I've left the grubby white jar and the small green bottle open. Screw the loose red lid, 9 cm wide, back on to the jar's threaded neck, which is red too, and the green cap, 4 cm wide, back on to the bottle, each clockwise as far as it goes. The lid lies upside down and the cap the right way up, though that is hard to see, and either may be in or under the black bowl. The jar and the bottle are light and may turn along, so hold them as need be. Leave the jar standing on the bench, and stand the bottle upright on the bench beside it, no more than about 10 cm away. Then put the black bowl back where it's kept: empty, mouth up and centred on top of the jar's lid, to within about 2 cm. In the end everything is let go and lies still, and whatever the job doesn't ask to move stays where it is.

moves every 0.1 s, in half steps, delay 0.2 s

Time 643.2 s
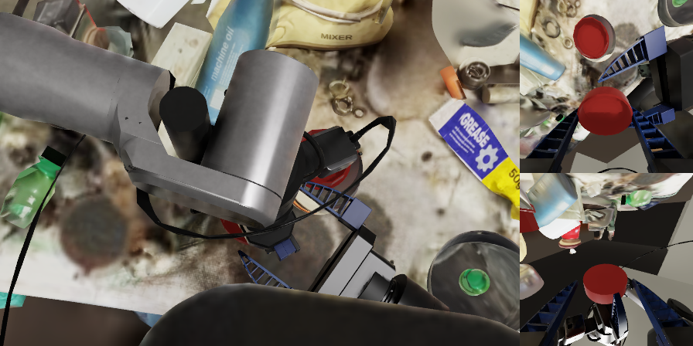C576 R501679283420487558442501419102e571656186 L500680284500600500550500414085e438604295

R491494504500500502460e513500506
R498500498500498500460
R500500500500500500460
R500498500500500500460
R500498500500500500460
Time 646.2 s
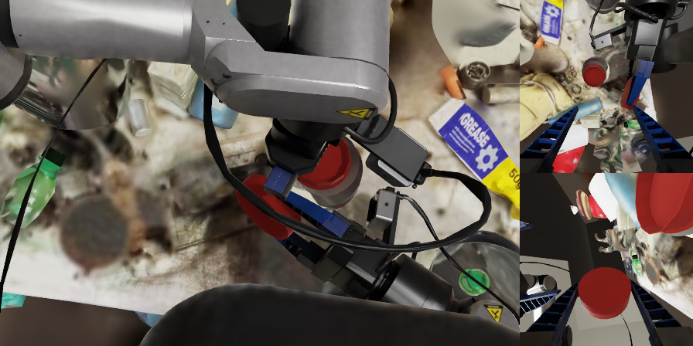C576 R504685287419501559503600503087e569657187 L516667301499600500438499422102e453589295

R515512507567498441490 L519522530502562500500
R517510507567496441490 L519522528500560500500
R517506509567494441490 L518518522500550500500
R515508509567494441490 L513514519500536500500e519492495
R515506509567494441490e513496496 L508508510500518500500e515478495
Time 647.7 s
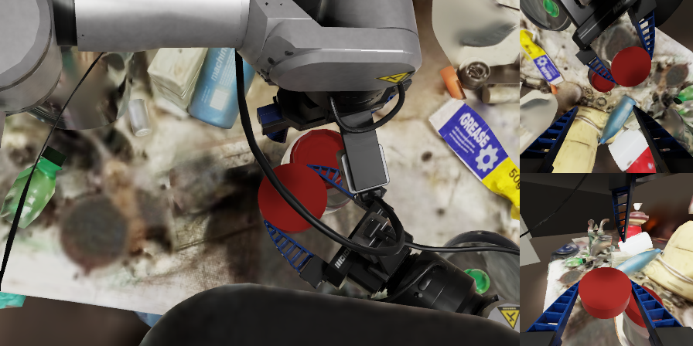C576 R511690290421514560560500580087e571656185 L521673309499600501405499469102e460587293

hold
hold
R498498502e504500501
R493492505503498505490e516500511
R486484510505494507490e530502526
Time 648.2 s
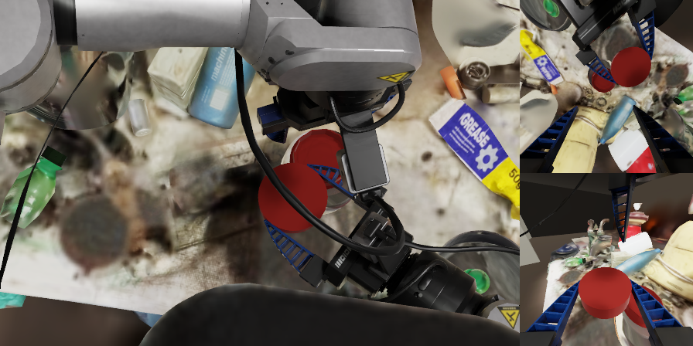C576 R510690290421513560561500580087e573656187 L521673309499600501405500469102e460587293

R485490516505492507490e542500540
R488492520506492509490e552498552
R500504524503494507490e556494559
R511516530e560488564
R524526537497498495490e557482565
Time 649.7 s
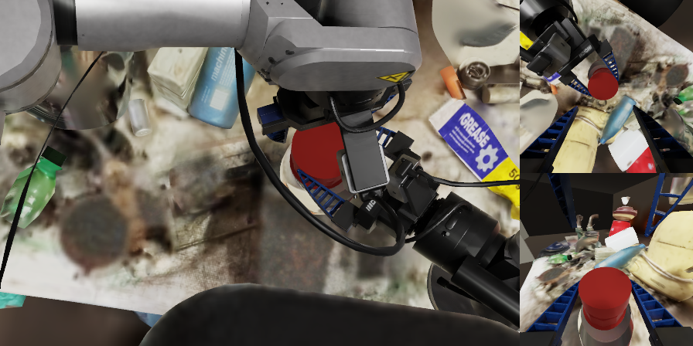C576 R522697308422514560561500579087e597649212 L521673309499600501405500469102e460587293

R500504498
R499510496
R501512496
R500510498
R500514498
R500510500
R500510500
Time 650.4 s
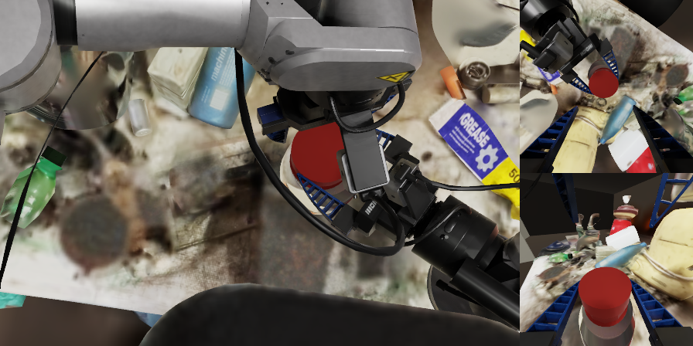C576 R522700307421514560560500580087e595650212 L521673309499600501405500469102e460587293

R500514500
R500512500
R500508500
R500508500
R500510500
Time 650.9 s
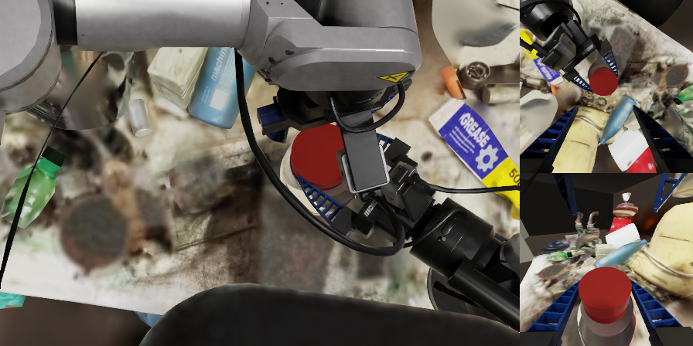C576 R522702307421514560561500579087e594651213 L521673309499600501405500469102e460587293

R500510502
R500510502
R500508502
R500510500
R500500500
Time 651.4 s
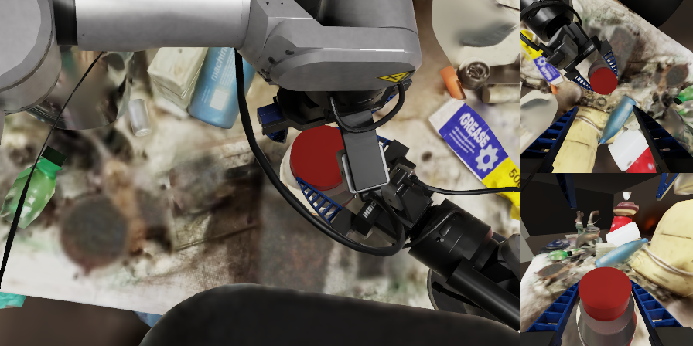C576 R522704307421514560560500580087e593652213 L521673309499600501405500469102e460587293

hold
hold
hold
hold
R500502500500500500516
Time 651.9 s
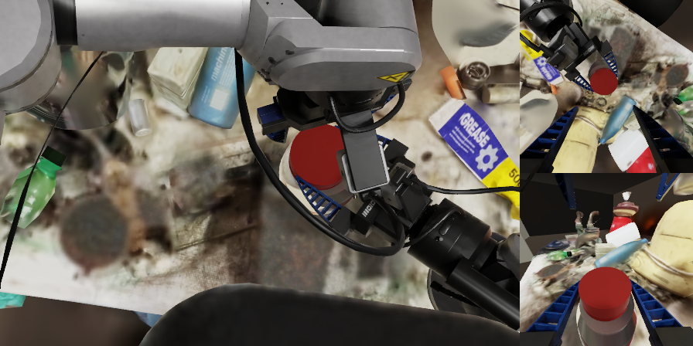C576 R522704308421514560561500580087e593652213 L521673309499600501405500469102e460587293

R500502500500500500516
R500502500500500500514
hold
hold
hold
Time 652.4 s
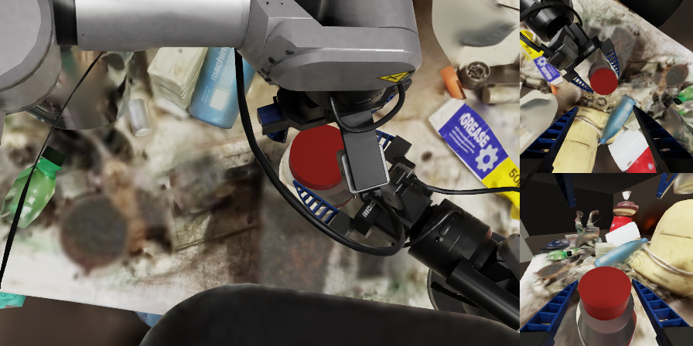C576 R522704307421514560561500579101e593652213 L521673309499600501405500469102e461587293

hold
R509502494 L500512500
R521502485 L502522498
R536510478 L503538496
R547514474 L503548496
R531528483 L501558496
R513536496 L503562496
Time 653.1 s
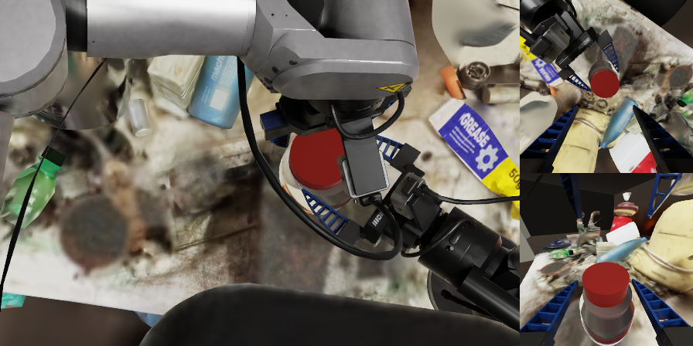C576 R528706303421514560560500580101e593652212 L522681308500600501405500469102e462591293

R492522509 L503558494
R487508514 L503554494498500500500
R483502515 L503542496
R483502513 L500534498
R490500508500500500488 L500518500
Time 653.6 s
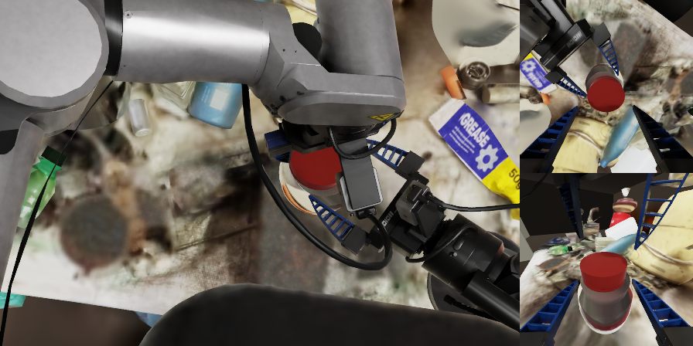C576 R527710304421514560561500580101e591653213 L523693307500600500405500469102e464597293

R497500504500500500488 L498506500
R500500502500500500490
R500500502500500500491
R500500500500500500491
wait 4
L500518500
L500534498
L498542498
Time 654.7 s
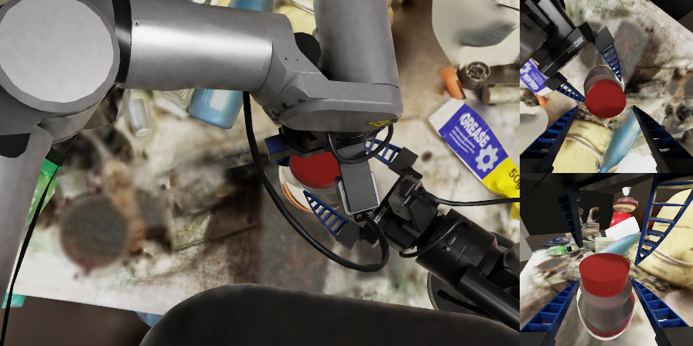C576 R526710305421514560560500580100e590654214 L524697307500600500405500469102e465601293

L498540498
L498522500500498500493
L500508500500500500493
L502500502500500498486
L500500500500500500486
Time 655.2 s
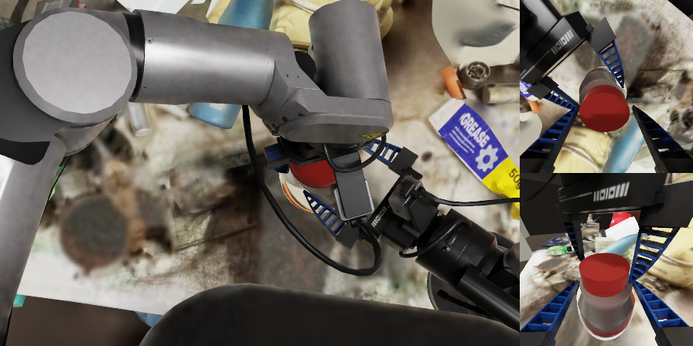C576 R526710305421514560560500580100e590654214 L523703307500600500405500468096e466605292

L500500500500500500486
L500500500500500500486
L500500500500500500493
L500500500500500500493
L500500500500500500493
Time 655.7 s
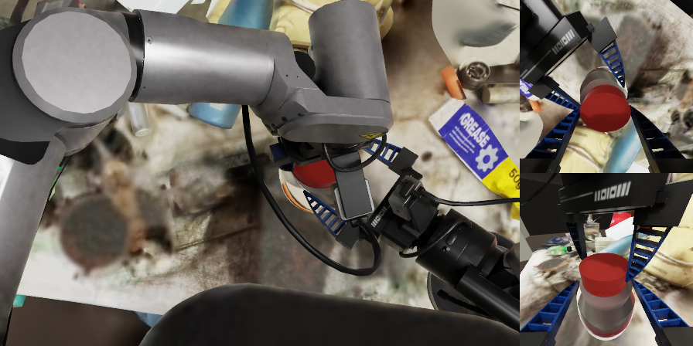C576 R526710305421514560560500580100e590654214 L524703307500600500405500469087e466605292

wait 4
L500502500
L500502500500518500490
L500504500500538500490
L500506500500542500490
L500504500500542500490
L500502500500544500490
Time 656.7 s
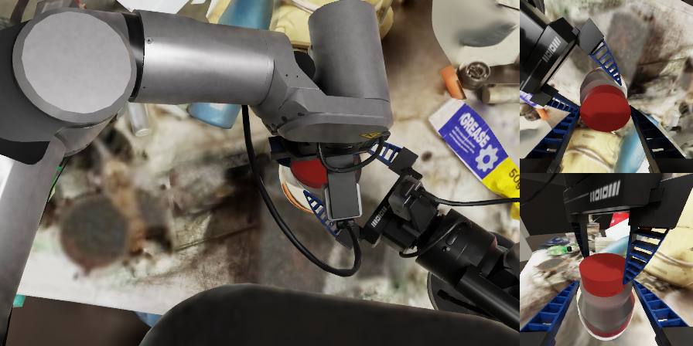C576 R526710305421514560560500580100e590654214 L524703307500600500400500490087e466605292

L500502500500544500490
L500502500500544500490e492514501
L500502500500544500490e492516501
L500502500500542498490
L500504500500542498490
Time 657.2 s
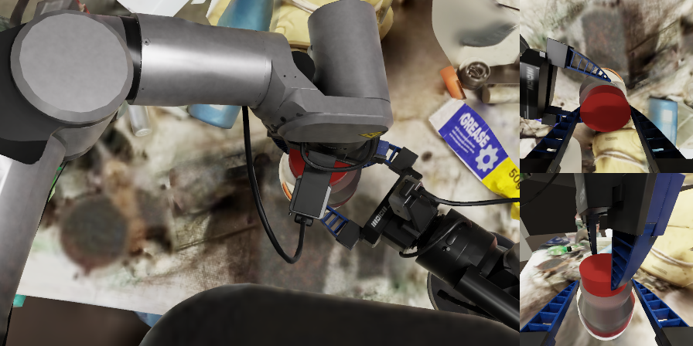C576 R526710305421514560560500580100e590654214 L523704307500600500405500532087e465607292

L500506500500542500490
L500506500500542500490
L500506500500544500490
L502506500500544500490
L502508500500542500490
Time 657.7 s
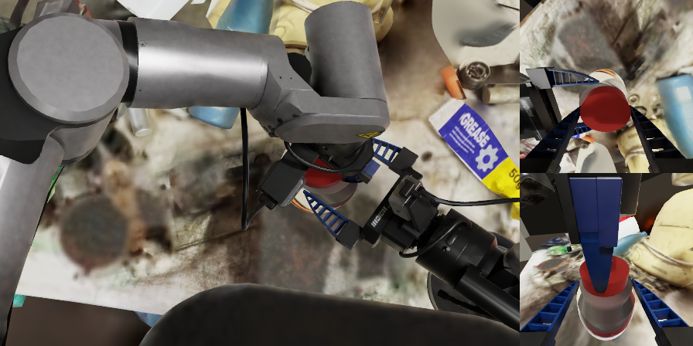C576 R526710305421514560560500580100e590654214 L523705307500600500429500571087e465608292

L502506498500542500490
L502504498500544500490e496516497
L502506498500544500490e496516497
L502506498498542498490
L502506498498542500490
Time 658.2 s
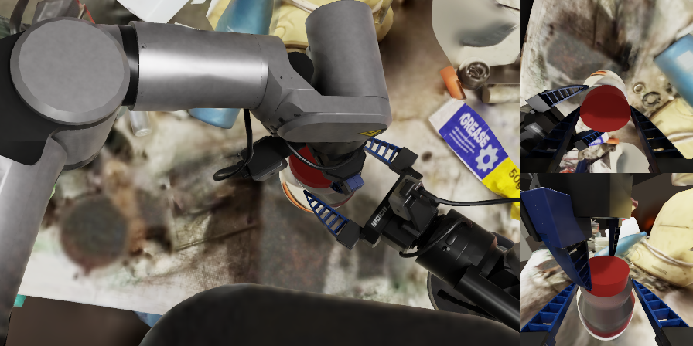C576 R526710305421514560561500580099e590654214 L523705307500600500460500592087e465610292

L502500498500542500490
L502506498498570500490
L502508498498550500490
L503506496500542498490
L501508496500544498490
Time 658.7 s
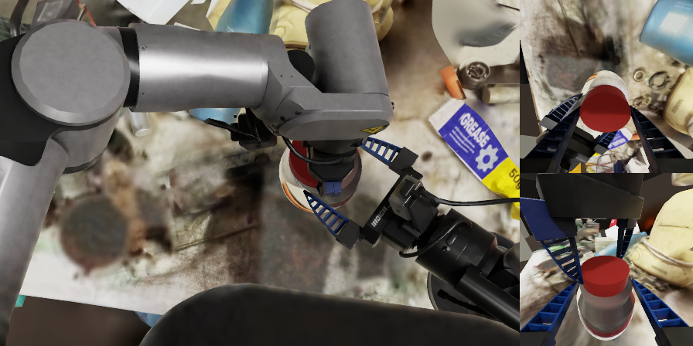C576 R526710305421514560560500580099e590654214 L523705308500600500504500600087e465610292

L500506498500544500490
L500506498500542500490
L501502496500544500490
L501498496500544500490
L501498496500544500490
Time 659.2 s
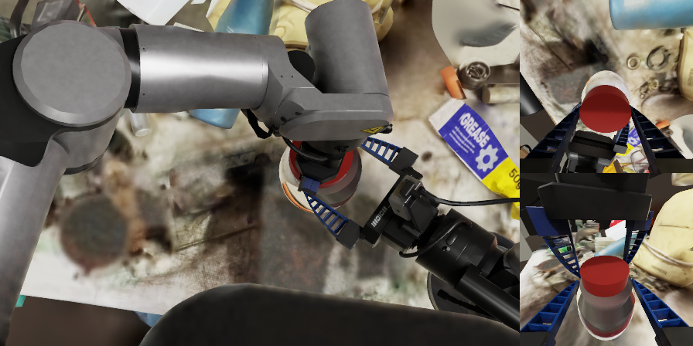C576 R526710305421514560560500580099e590654214 L523705308500600500540500591087e465611292

L500502498498544500490
L502504498498544500490
L500500500500500500490
L500500500500500500490
L502500500500512500490
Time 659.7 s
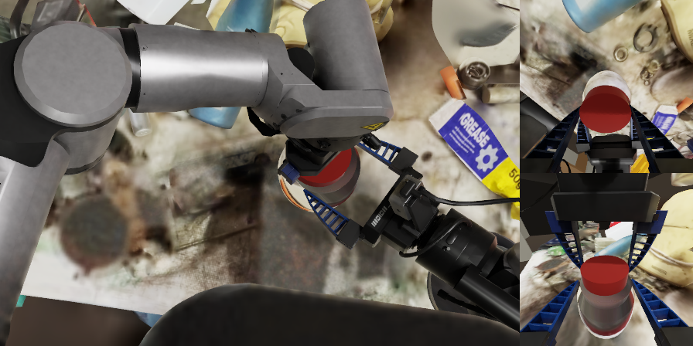C576 R526710305421513560560500580098e590654214 L523705308499600500564500577087e465611292

hold
hold
hold
R500502500500502500514 L502500498500502500516
R500502500500502500506 L502500498500502500516
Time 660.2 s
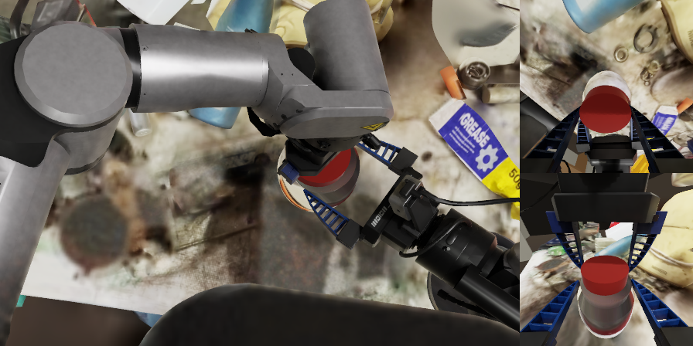C576 R526710305421513560560500580098e590654214 L523705308499600500568500574088e465611292

L502500498500500500511
hold
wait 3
R511496494498500500500 L498468500500498500500
R521492485496500497500 L496436499500496500500
R535490476495500493500 L467440500500454498500
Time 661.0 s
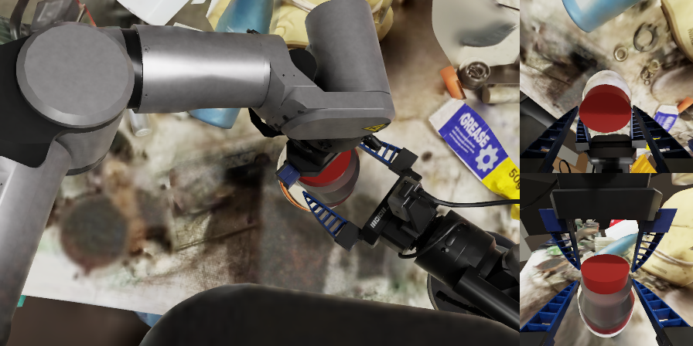C576 R526710305421514560561500579101e592652212 L523704307499600500567501574101e463609292

R540488469494500491500 L440458495500412498500
R549490462489504484500 L422476494500400500500
R556490459487506479500 L424486494500400500500
R550492460486508475500 L422490494500400500500
R545496465485512471500 L420490492500400500500
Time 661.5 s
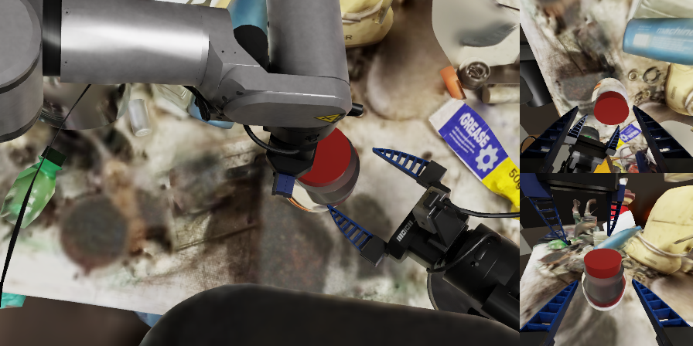C576 R539708297427530562564499577101e603641205 L507693307500600500490500600101e446600295

R536496468485514471500 L418492491500398500500
R534498470485514471500 L418494491500398500500
R532500471485512471460 L414498491500400500493e414502482
R531498473485512471460 L410504490500400500493e413508476
R531498475485512473468 L407508487500398500486
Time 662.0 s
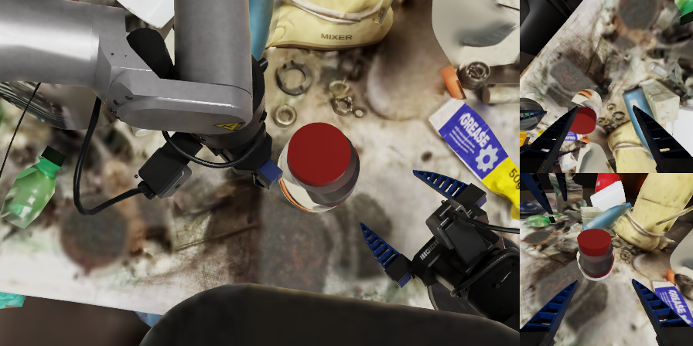C576 R549708291446554565573491568089e615625203 L488691305500600501417500556099e428597293

R531498475483512472487 L406510489500398500489
R533500475483512471500 L404512489500398500494
R533498475483510471500 L403514487500398500500
R535500474478508474500 L405514487498398500500
R537502474474506477500 L405516487498398500500e427506444
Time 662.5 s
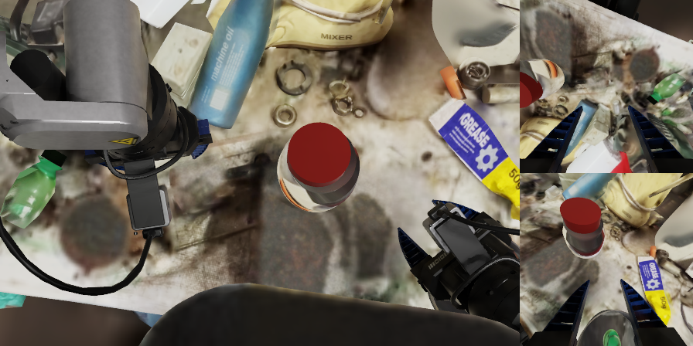C576 R560710283475578558578481560057e621610216 L462694302500600501411500454085e406597283

R541504477473504479500 L406520489500396500500e433510441
R541506477471502481500 L409524488500396500500
R541508475468500484500 L413528488500398500500
R542508479470498488500 L413532488500398500500
R548510482470498488500 L413534488498398498500
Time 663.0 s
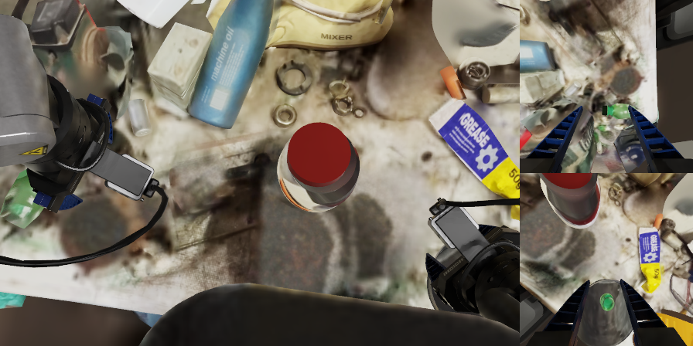C576 R569712275489593535576485563057e621605224 L441699300500600501479501402085e392596272

R548512480468500488500 L413536486498396498500
R542510483472500489500 L413536486498396500500
R535510486473498489500 L415536487498398500500e477506459
R528508489479500492500 L429528489500416500500e480508466
R521506494485500495500 L443522490500434500500
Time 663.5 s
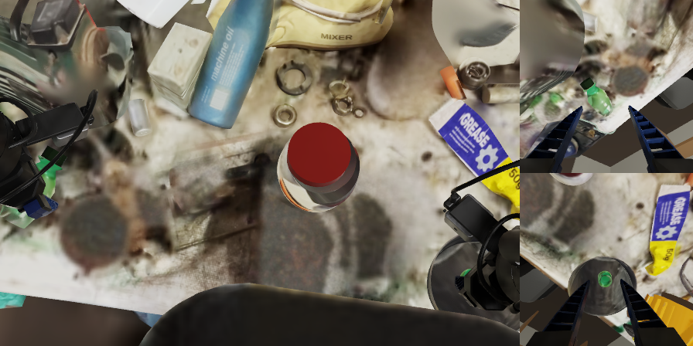C576 R580715268498600505574498567057e620602231 L418708298501600501574500433085e385595262

R513504494492500497500 L470512495500466500500
R504500501 L488504498500492502500
hold
hold
hold
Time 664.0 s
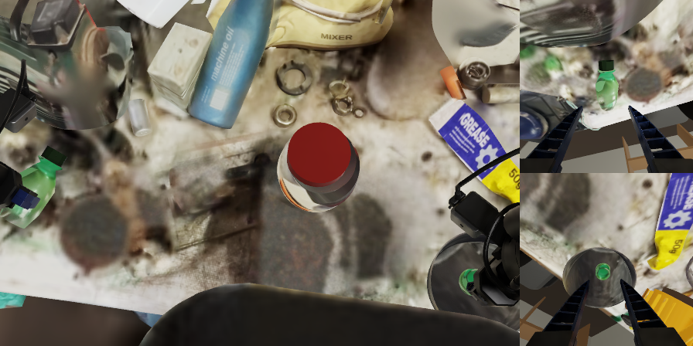C576 R582716267500600500574499567057e619603234 L413710297500600502587500450085e383596258

hold
R500504498 L500504498
R501508496 L502508500
R501512496 L502512500
R502508498 L500508500
R502508498 L500510498500498498500
R502510498 L500512500
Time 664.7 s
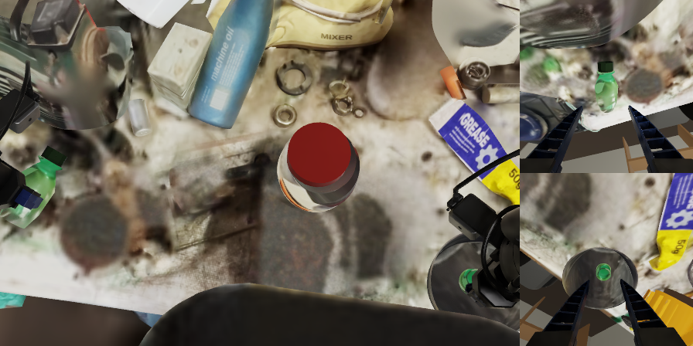C576 R582717267501600500574499567057e619604234 L413712297500600502587501450085e383597259

R501510496 L498514500
R501506496 L500508500
R501508496 L500508498
R500510498 L500512500
R501512496 L500514500
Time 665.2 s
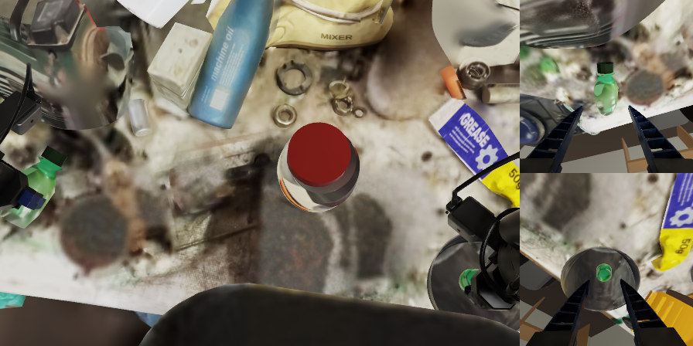C576 R582719266501600500574499567057e619605234 L414714298501600502587500451085e384599259

R502508498 L500508498
R503508496 L500508498
R502510498 L500512500500498498500
R501512496 L500514500
R500508498 L498508498
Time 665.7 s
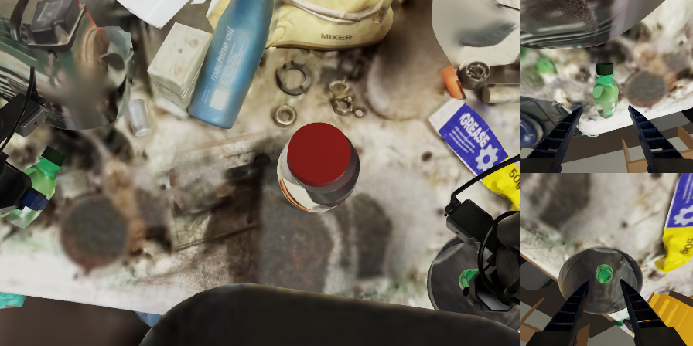C576 R583721265501600500574499567057e618606234 L414717298502600502587500451085e384601260

R500508498 L500508498
R502510498 L498512500
R502510498 L498514500
R502506498 L498508498
R500508500 L500508498
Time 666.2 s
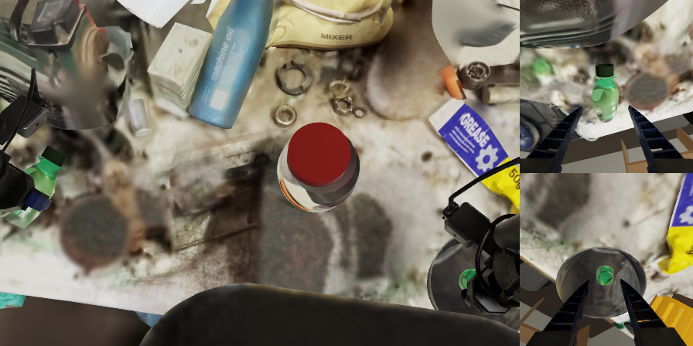C576 R583723265500600500574499567057e618608234 L414719298502600502588499452085e384602260

R500510498 L500512500
R500512498 L500514500
R502508498 L498508498
R502508500 L498508498
R502510500 L498512500
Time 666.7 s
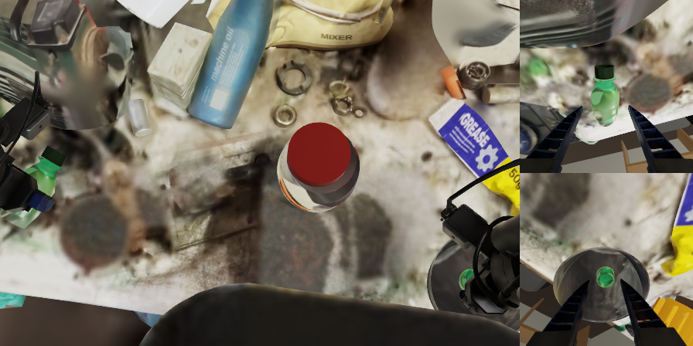C576 R583725265500600500574499567057e618609234 L414721298502600502587499451085e385604261

R502512500 L498514500
R500508498 L498508498
R500508498 L498508498
R500510500 L500512500
R502512500 L500514500
